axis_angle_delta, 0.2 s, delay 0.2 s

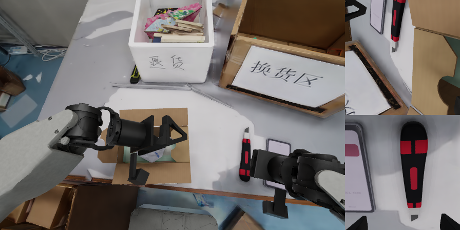R 407 -254 119, 20 -4 -98, 16 99 -1, 60. L 437 2 193, 8 -77 -63, -7 63 -78, 88. Camera 337 -30 615, 37 8 -92, 10 -99 -5

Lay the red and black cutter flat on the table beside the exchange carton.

right position: 3.1 0.5 -7.0; rotation: 0.03 0.04 1.00 3.0; gripper: 5.9
left position: 0.2 0.1 0.0; rotation: 0.20 0.17 0.97 0.3; gripper: 9.0
